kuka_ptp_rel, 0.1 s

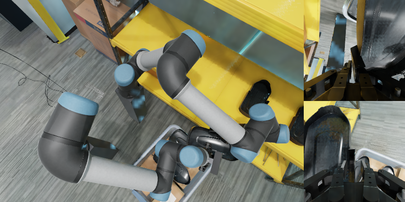R joints -159 -64 97 -153 -83 6, 620 160 222, 42 30 -86, 32 -93 -17, 28. L joints -182 -53 64 -62 -107 -18, 570 288 232, -62 -27 -73, 39 -92 1, 9. Camera 382 0 1082, -19 25 -95, 80 60 0

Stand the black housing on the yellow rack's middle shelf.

R: PTP_REL {A1 -0.29, A2 -2.71, A3 0.19, A4 2.55, A5 0.16, A6 -0.25}
R: GRIP(27.9)
L: GRIP(0.4)
